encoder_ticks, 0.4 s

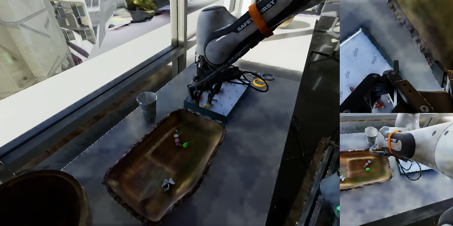R joints 17 7 -11 -129 2 136 31, 529 56 107, -1 2 -100, 45 89 1, 53. Camera 203 568 574, 54 -53 -66, -72 -69 -4
2237,2124,1922,580,2074,3594,2396,53

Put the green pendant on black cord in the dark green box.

2279,2101,1965,539,2039,3621,2349,53
